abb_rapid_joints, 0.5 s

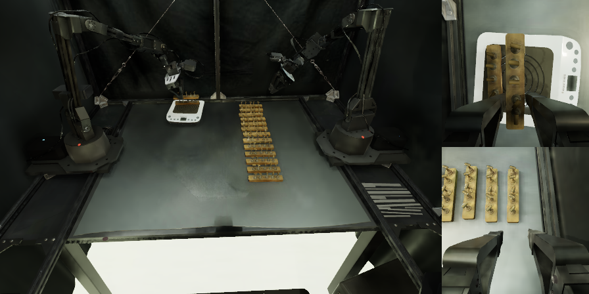R joints -77 12 22 48 54 -103, 363 -251 89, 2 64 -77, 100 -3 0, 27. L joints 50 10 16 -17 52 65, 311 167 92, 4 -33 -94, -100 3 -5, 22. Camera -696 24 588, 79 -3 -62, -4 -100 -1
T_ROB_R: MoveAbsJ [-77.0,12.3,22.5,48.0,54.4,-103.1], vmax, fine, tool0;
T_ROB_R: g_MoveTo 27.3;
T_ROB_L: MoveAbsJ [50.2,10.1,15.7,-17.1,51.7,64.7], vmax, fine, tool0;
T_ROB_L: g_MoveTo 22.3;

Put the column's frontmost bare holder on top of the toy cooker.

T_ROB_R: g_MoveTo 26.8;
T_ROB_L: MoveAbsJ [50.4,13.7,17.5,-18.2,49.1,65.8], vmax, fine, tool0;
T_ROB_L: g_MoveTo 0.0;
